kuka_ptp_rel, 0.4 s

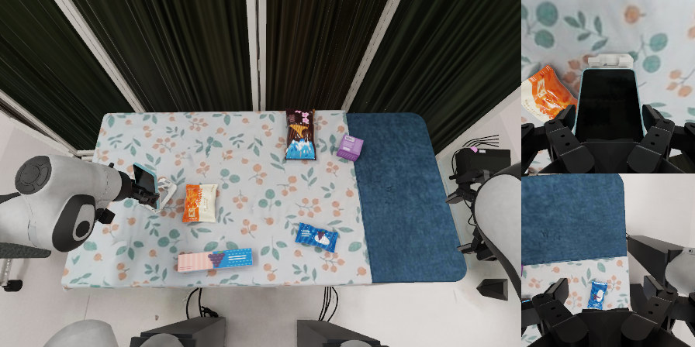R joints -8 -41 -13 -149 -7 106 31, 303 -373 336, -3 3 -100, -100 2 3, 85. L joints -69 -25 95 -156 39 165 156, 436 335 117, 27 -16 -95, 48 88 -1, 75. Camera 164 -9 867, 40 2 -92, 3 -100 -1

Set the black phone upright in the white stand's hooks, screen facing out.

L: PTP_REL {A1 -2.35, A2 0.41, A3 2.51, A4 0.11, A5 0.47, A6 1.08, A7 -0.32}
L: GRIP(42.5)
